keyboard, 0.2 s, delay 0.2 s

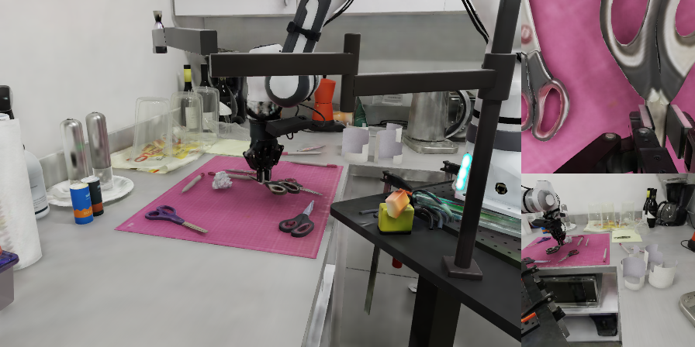R 8 366 1017, 0 100 0, -74 0 -67, 17. Camera 413, 0 33 95, 100 0 0

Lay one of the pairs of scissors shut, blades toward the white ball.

> a5 f13 s12 x17
